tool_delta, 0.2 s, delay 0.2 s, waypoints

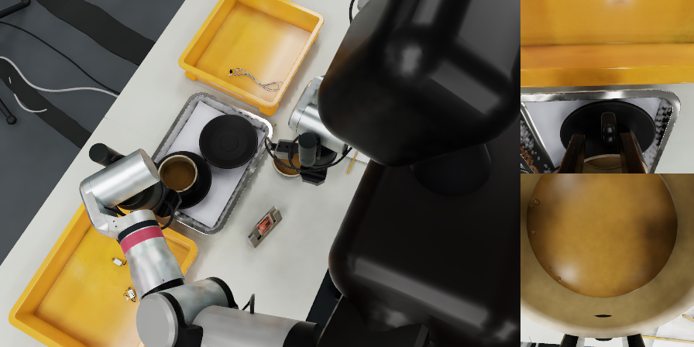R 145 915 314, 11 99 -3, 33 0 94, 31. L -230 868 224, 6 99 12, -88 -1 47, 31. Camera 959, 0 95 31, 100 0 0

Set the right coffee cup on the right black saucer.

R500500503500500500469 L589382449501501500517
